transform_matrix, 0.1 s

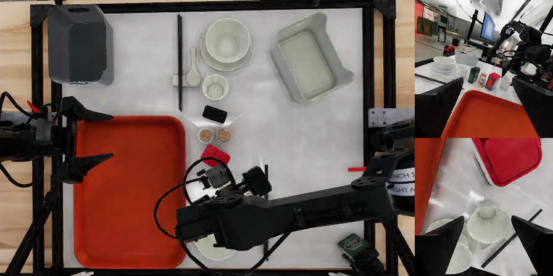R -127 -47 62, 0 0 -100, 50 -87 0, 77. L 13 216 170, 10 -99 -8, -95 -12 29, 79. Camera 6 -9 697, 0 3 -100, -1 -100 -3
right matrix: 0.868 0.497 0.001 -0.127 0.497 -0.868 0.001 -0.047 0.001 -0.001 -1.000 0.062; gripper: 0.077
left matrix: 0.296 -0.950 0.100 0.013 -0.046 -0.119 -0.992 0.216 0.954 0.289 -0.079 0.170; gripper: 0.079

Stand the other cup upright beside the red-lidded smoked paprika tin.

right matrix: 0.867 0.499 0.000 -0.127 0.499 -0.867 0.003 -0.048 0.002 -0.003 -1.000 0.076; gripper: 0.078
left gripper: 0.080
